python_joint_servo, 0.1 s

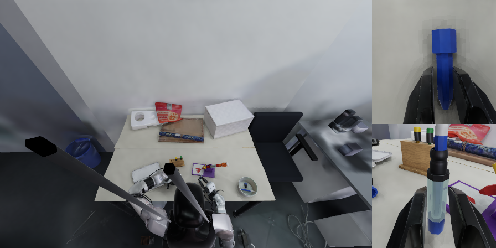R joints 3 -12 3 -5 13 -13 36, 268 -79 64, 78 63 0, 63 -78 3, 17. L joints -68 63 -72 -5 -31 28 -45, 258 90 14, -1 -45 -89, -100 1 0, 13. Camera -77 16 1019, 66 0 -75, 1 -100 0
right.servo_j([0.049, -0.217, 0.046, -0.080, 0.221, -0.227, 0.630])
right.gripper.move(0.017)
left.servo_j([-1.183, 1.094, -1.265, -0.089, -0.549, 0.491, -0.785])
left.gripper.move(0.013)

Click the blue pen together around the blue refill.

right.servo_j([0.062, -0.236, 0.136, -0.370, -0.153, -0.097, 0.411])
right.gripper.move(0.000)
left.servo_j([-1.299, 1.130, -1.212, -0.169, -0.658, 0.652, -0.828])
left.gripper.move(0.000)
